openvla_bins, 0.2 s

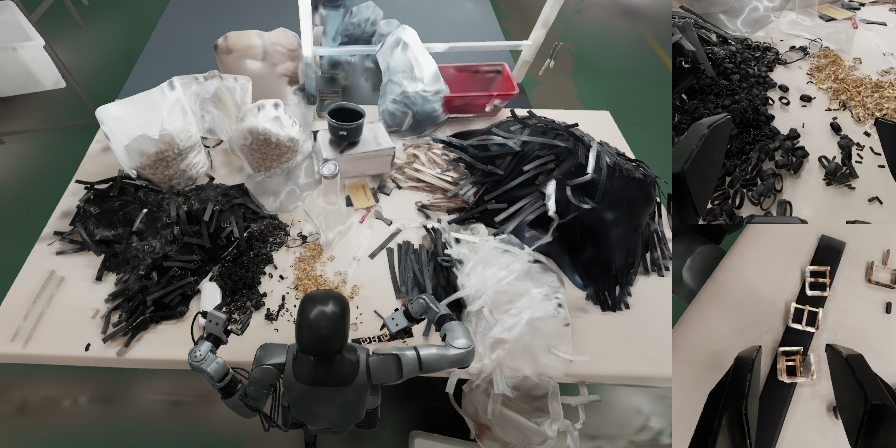R 160 347 1100, -58 66 48, -47 -75 47, 35. L -290 250 1030, 39 -61 69, 91 35 -21, 82. Camera 1159, 1 -53 -85

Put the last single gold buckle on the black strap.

116 113 139 128 130 148 113 128 128 128 128 128 128 255
